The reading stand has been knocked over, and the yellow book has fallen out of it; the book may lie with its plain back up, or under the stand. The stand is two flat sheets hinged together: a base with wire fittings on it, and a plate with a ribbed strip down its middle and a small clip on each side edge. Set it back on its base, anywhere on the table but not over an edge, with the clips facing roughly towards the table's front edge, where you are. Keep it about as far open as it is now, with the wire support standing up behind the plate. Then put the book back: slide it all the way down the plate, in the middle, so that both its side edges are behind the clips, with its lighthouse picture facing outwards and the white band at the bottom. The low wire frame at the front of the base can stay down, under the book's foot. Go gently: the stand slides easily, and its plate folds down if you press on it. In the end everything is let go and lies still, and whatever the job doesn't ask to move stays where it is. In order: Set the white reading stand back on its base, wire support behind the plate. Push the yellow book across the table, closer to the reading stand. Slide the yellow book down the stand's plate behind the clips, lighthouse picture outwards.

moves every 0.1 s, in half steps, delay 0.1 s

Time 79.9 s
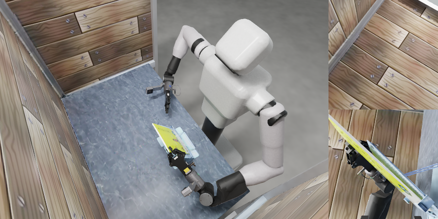C556 R507744414499490400490599491044e538685516 L505712342436465568573443539007e624723323

L510524506501500498494
L509520506e515488484
L509516506e515486480
L509518504498500495494
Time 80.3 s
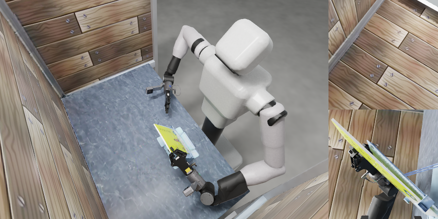C556 R507744414499490400490599491044e538685516 L507715343436464568573443538007e626722323

L507514503
L507514503
L506510502
L502508501e503492488
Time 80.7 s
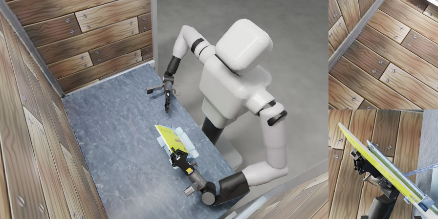C556 R507744414499490400490599491044e538685516 L508718343435466568572442539007e627721321

Le501492487
hold
hold
hold
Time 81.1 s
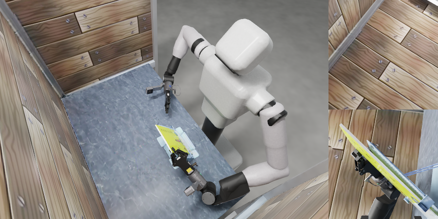C556 R507744414499490400490599491044e538685516 L508718343435465568572442539007e628720320

L500502500500500500540
L500500500500500500540
L500500500500500500536
L500500500500500500516
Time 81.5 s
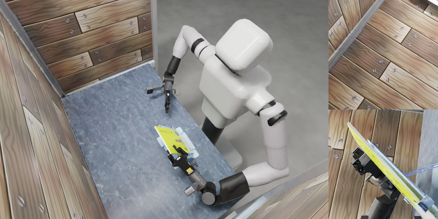C556 R507744414499490400490599491044e538685516 L508718343435466568571442539040e627720320

hold
hold
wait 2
L490484492504498502500
L480470481506496502500
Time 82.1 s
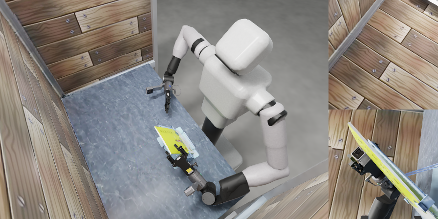C556 R507744414499490400490599491044e538685516 L508718343435465568571442539050e627720320

L471452475509494506500
L468444472510492506500
L473440476510492506500
L480440481510492506500e494500498
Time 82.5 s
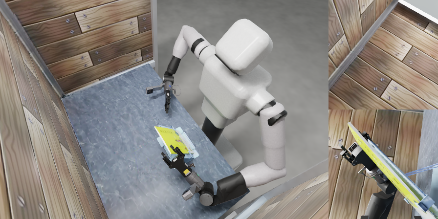C556 R507744414499490400490599491044e538685516 L503709338433459562571441538050e625721320

L490462492507494505500e500498496
L498488499
L501502503
hold
